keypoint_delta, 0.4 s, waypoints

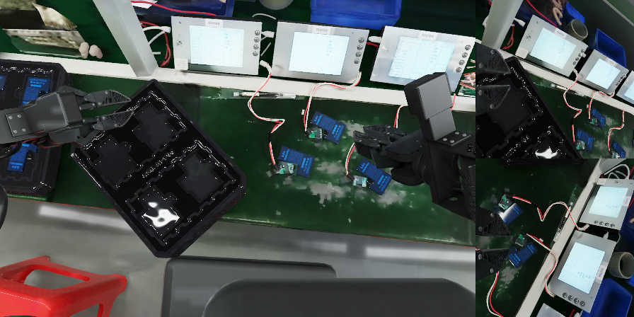R 225 654 200, -28 83 48, 89 5 44, 17. L -201 647 247, 57 70 42, 25 34 -91, 17. Camera 844, 0 97 23, 100 0 0

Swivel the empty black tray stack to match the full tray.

R456499485503511476493511476 L515495518490516469512516462
